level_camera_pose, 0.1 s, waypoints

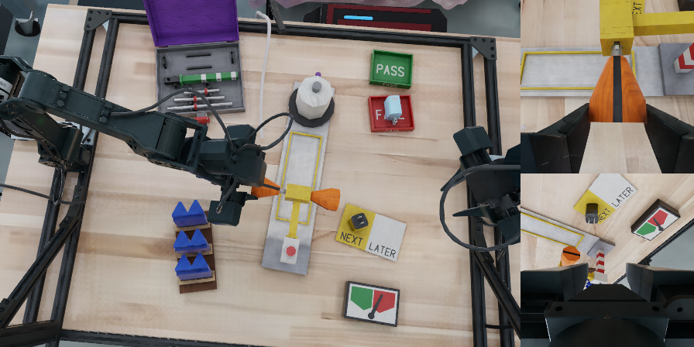R 328 724 151, -54 82 -20, 35 0 -94, 41. L -8 845 205, 57 82 -9, -18 2 -98, 42. Camera 964, 0 97 26, 100 0 0
R582681288446582480535500406041 L498711301557582491482502402042

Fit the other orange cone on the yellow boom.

R582681288447582480535500406042 L500711301557581491482502402000
